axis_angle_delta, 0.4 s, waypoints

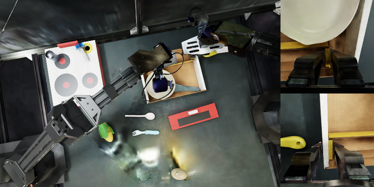R 299 -194 22, 1 7 -100, -1 100 7, 17. L 294 -19 19, 7 8 -99, -1 100 8, 7. Camera 131 54 767, 7 -2 -100, -19 -98 0

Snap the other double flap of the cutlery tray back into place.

right position: 0.0 0.0 0.2; rotation: 0.18 0.94 -0.29 0.6; gripper: 2.8
left position: -0.2 -0.3 0.2; rotation: -0.97 0.00 -0.25 1.2; gripper: 0.0
